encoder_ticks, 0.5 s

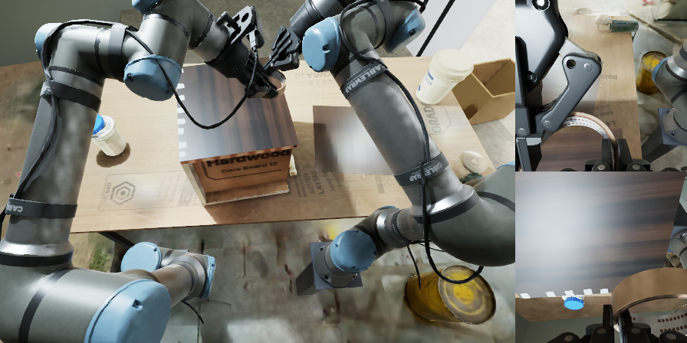R joints -61 -78 -82 -90 124 122, 386 -74 543, -3 61 -79, -100 -5 0, 8. L joints -103 -73 -84 -98 52 69, 311 -76 543, 3 -66 -75, -100 -5 1, 9. Camera -162 -15 1014, 48 -3 -88, -6 -100 0
1355,1162,1118,1029,3461,3442,8,876,1213,1092,927,2637,2829,9

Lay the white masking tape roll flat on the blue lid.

1355,1162,1118,1029,3461,3442,27,876,1213,1092,927,2637,2829,0
